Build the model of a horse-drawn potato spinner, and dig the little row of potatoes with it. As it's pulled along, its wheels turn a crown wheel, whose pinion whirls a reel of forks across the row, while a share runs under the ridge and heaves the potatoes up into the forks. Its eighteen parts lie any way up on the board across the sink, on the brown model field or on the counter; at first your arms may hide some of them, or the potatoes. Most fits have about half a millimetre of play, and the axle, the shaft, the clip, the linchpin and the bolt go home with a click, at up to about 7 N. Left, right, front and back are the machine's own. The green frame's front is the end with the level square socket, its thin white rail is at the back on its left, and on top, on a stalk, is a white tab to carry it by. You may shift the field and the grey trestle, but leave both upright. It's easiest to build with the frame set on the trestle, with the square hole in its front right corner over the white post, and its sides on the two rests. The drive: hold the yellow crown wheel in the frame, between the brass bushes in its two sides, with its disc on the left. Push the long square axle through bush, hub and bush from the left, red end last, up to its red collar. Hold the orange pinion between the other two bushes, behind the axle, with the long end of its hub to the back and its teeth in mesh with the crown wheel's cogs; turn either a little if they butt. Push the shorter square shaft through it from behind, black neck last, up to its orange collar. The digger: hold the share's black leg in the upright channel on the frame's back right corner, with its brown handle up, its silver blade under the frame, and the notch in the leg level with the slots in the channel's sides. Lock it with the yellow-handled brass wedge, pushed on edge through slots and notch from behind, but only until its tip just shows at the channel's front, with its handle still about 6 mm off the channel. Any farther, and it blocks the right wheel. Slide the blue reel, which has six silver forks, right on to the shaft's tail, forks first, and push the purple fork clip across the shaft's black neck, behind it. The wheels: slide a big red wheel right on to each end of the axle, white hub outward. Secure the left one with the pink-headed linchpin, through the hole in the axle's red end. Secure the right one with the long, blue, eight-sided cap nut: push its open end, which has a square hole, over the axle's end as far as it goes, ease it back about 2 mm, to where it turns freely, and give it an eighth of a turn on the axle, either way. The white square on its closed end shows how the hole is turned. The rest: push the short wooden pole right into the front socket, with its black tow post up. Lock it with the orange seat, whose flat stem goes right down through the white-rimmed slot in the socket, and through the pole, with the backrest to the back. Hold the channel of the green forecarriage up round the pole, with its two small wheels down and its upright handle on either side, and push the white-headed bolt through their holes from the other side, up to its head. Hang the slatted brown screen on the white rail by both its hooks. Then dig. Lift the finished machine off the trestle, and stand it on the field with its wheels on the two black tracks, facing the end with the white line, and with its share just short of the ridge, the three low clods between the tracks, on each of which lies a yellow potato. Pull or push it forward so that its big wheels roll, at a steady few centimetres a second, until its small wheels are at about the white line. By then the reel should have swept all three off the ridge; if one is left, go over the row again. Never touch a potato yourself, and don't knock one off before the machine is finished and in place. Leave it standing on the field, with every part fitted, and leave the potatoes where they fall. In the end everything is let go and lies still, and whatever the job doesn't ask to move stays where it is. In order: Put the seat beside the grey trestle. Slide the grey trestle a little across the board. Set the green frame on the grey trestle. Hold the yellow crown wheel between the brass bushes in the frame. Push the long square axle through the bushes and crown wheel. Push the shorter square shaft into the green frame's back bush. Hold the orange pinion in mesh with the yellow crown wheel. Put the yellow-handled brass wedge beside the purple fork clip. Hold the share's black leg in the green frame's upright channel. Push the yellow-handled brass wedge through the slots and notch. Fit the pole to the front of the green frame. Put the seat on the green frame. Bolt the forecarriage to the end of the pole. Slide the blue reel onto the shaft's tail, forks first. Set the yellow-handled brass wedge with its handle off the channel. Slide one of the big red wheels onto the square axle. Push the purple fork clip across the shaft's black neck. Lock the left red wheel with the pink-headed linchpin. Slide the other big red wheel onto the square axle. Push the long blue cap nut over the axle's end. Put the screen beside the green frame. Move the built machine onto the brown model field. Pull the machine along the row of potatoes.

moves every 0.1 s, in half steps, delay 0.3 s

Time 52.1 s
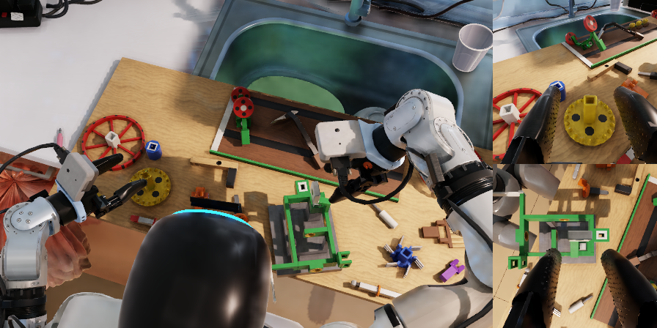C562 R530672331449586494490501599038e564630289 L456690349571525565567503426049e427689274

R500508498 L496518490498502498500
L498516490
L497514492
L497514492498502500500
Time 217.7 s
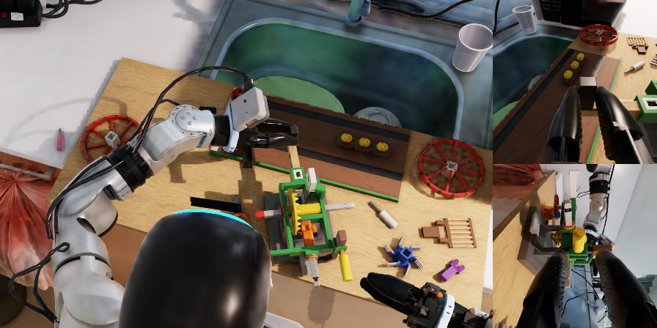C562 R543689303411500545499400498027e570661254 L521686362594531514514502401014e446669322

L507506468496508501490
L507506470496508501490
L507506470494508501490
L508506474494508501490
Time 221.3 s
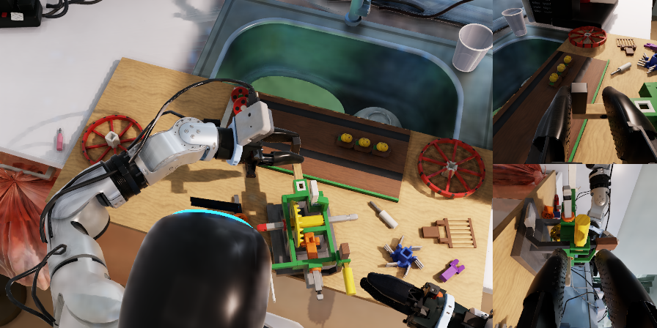C562 R543689303411500545499400498027e570661254 L523686356594531512512503401028e443669320

L455496485513520516500
L464504480521532527500
L472516478530544538500
L470528479534548545500
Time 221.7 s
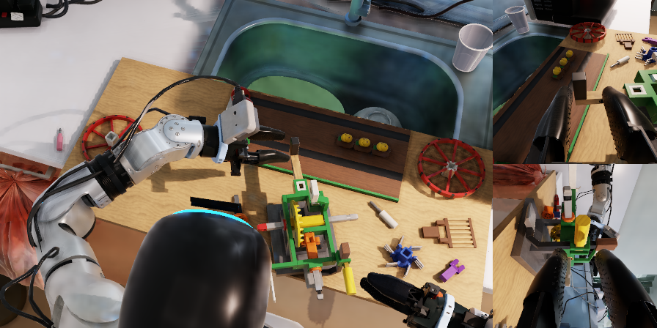C562 R543689303411500545499400498027e570661254 L516684355594533510509505401028e439667319

L470534481534550549522
L470536479534550549522
L470536481536550549511
L470534481536552549500
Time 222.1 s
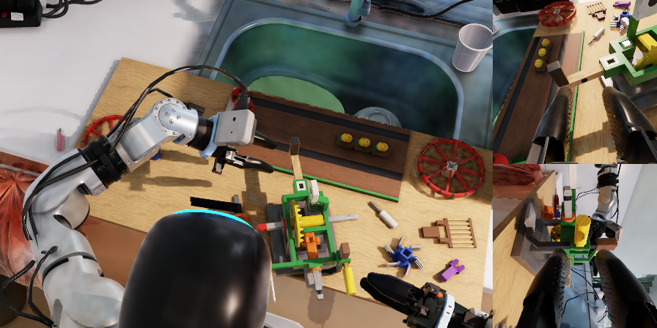C562 R543689303411500545499400498027e570661254 L512686350585552492479520404034e439661321

L470532481536552549500
L469532483536552549500
L469532483536552549500
L469530483536552549500
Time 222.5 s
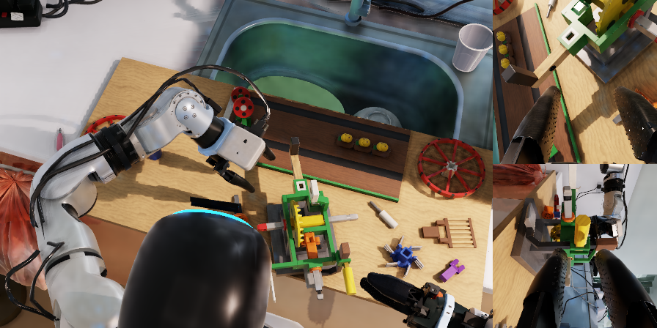C562 R543689303411500545499400498027e570661254 L508690345565573482446528420049e442657323

L469528483536552549500
L469528485536552549500
L471526486536548545500
L472524488533546543500e529460501
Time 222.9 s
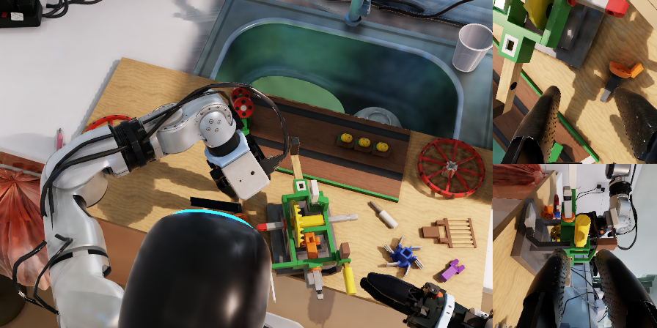C562 R543689303411500545499400498027e570661254 L503696340531593483414521454049e447652325

L479516495523528527500e518466501
L486512500509510515500
L490510504
L495502509
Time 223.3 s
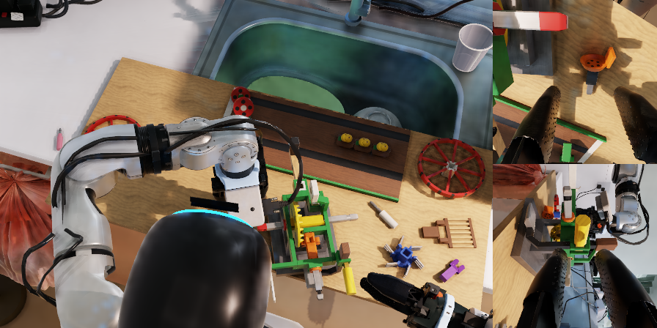C562 R543689303411500545499400498027e570661254 L499699337504600498401503486049e452648326

L495500509
L495500509
L497500507
L499500504
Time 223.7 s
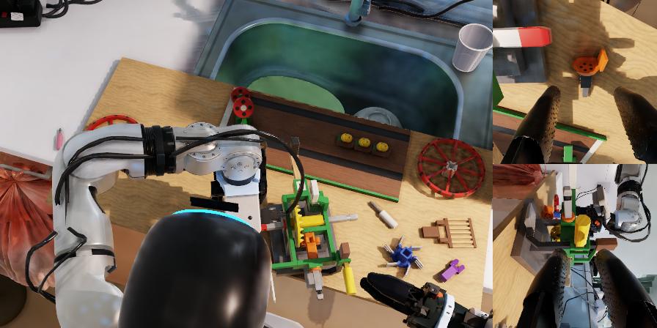C562 R543689303411500545499400498027e570661254 L498700336500600499401500490049e453646326

L499498504
hold
hold
hold
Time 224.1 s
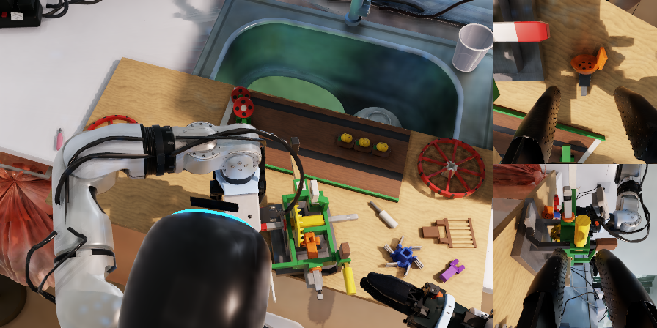C562 R543689303411500545499400498027e570661254 L498700337500600500401500488049e453646326

hold
L500506500500500500486
L500512500500500498486
L500526502500500498492
L498536500
L498528500e504500501
L500524498e506496501
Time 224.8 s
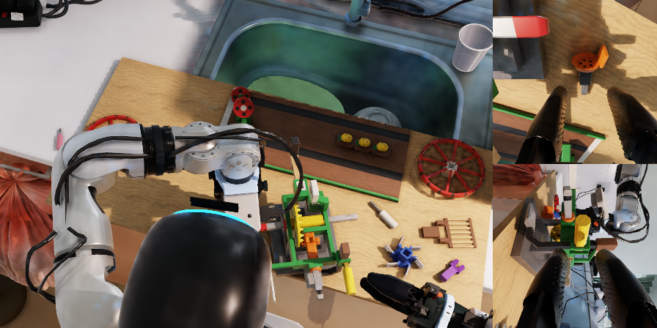C562 R543689303411500545499400498027e570661254 L498701337500600500401500488037e453646326

L499524496
L501526492
L501520494
L501520496
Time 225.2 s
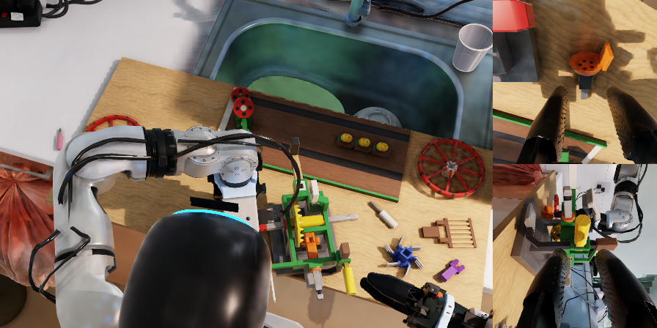C562 R543689303411500545499400498027e570661254 L497705339501600502401501488036e453646326

L501520496
L501520496
L501518496
L502512498500502500465
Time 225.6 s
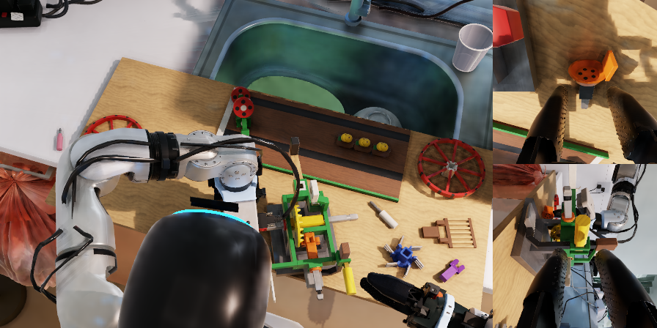C562 R543689303411500545499400498027e570661254 L497709338501600500401501488036e454648326

L499508496500502500465
L499504496498502500480
L499504494498502500489
L499504496498500500489
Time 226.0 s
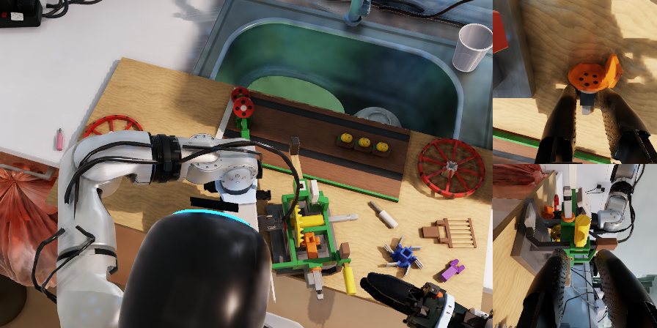C562 R543689303411500545499400498027e570661254 L497711338501600501401501488017e454649327

L499504494498500500489
L499504496
L499504496
L500504498
L499504496
L499504496
L499504496
L500504498
L500504498
L499504496
L499504496
L499492496
L499480496
L502454498498498498490
L508430499497496492490
L518418499487482482490
L526416496477472473490
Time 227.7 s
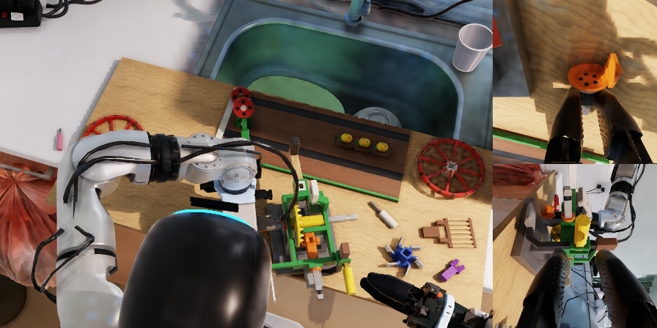C562 R543689303411500545498400498027e570661254 L497709338500600501401500488013e454648326

L538416498469458460490
L543416501464450453490
L545422501461446450490
L547430500461446450490e474492492
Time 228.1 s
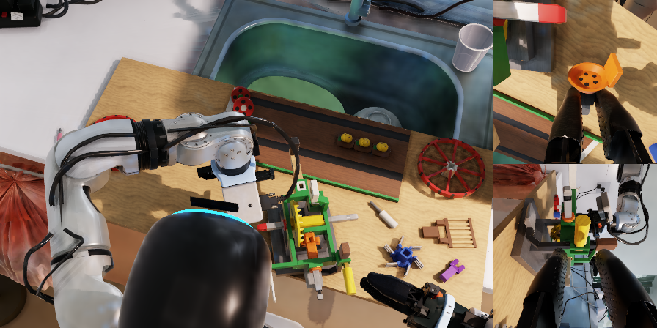C562 R543689303411500545498400498027e570661254 L499697338511599493403509476013e451644325

L547442500461446450490e472498492
L545452501461444450490
L545458501461446450490
L545458501461446450490
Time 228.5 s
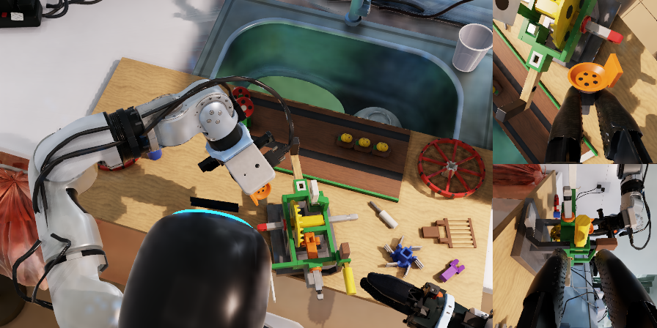C562 R543689303411500545498400498027e570661254 L506685338542589481422524442013e446643324

L545464503461446450490
L543470503461446450490
L543482501463448449490
L541490503463446449490
